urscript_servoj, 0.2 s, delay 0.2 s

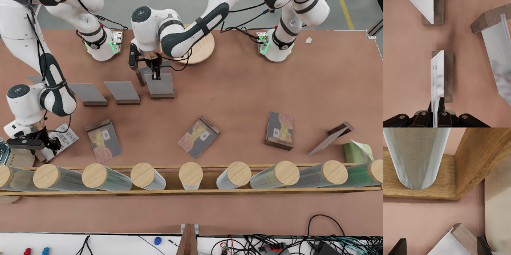R joints 9 28 -18 -127 19 182 -27, 652 -670 92, 46 -20 -87, 2 -97 24, 86. L joints -61 40 -11 -76 10 115 16, 290 -148 185, 2 0 -100, -100 -3 -2, 7. Camera 874 19 1046, -35 0 -94, -1 100 0
servoj([0.1601, 0.4845, -0.3188, -2.2128, 0.3271, 3.1837, -0.4722]) # right
rq_move(10) # right
servoj([-1.0559, 0.6936, -0.1851, -1.3262, 0.1695, 2.0022, 0.2749]) # left
rq_move(234) # left

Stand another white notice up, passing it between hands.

servoj([0.1647, 0.5032, -0.3214, -2.1957, 0.3312, 3.1915, -0.4693]) # right
servoj([-1.0598, 0.7155, -0.1857, -1.3016, 0.1503, 1.9985, 0.2921]) # left
rq_move(255) # left
